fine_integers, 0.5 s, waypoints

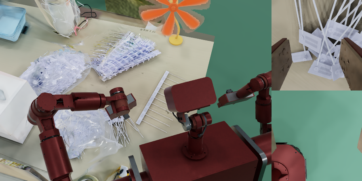R 338 -411 60, 25 2 -97, -2 -100 -3, 74. L 434 121 65, 16 -9 -98, -23 96 -13, 40. Camera -138 226 1161, 52 -16 -84, -29 -96 0
33751,-41135,5998,-30892,409,-3998,7398,43364,12114,6471,-3609,29645,-1674,4022

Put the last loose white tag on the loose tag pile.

33780,-41137,6010,-30887,413,-4014,7398,42272,9244,5294,-4512,30254,96,4000
